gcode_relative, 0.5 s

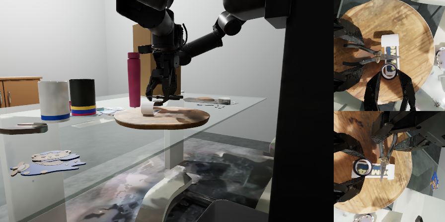R 337 -29 56, -27 58 -77, 91 42 0, 49. L 253 0 85, 0 0 -100, 29 -96 0, 54. Camera -242 757 193, 55 -82 -18, -83 -56 0

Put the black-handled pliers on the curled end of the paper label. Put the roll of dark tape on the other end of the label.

T1 G91 G1 X-0.4 Y0.5 Z0.5 A0.1 B0.0 C0.1 S33.3
T2 G91 G1 X-0.1 Y-0.4 Z-0.3 A-0.1 B0.1 C0.2 S34.9
